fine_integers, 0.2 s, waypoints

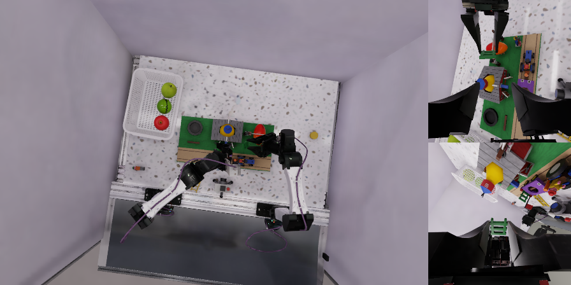R 334 -102 213, 21 70 -68, -85 -22 -48, 35. L 284 -12 240, 39 -76 -52, -89 -17 -41, 66. Camera 274 52 1429, 4 1 -100, 13 -99 -1
33424,-10232,21261,-19682,12623,2770,3504,28368,-1182,24049,17438,-18113,13483,6624

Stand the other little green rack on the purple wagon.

33763,-9842,20270,-19357,12441,3117,2390,29759,-2914,25270,17115,-18193,14486,6581
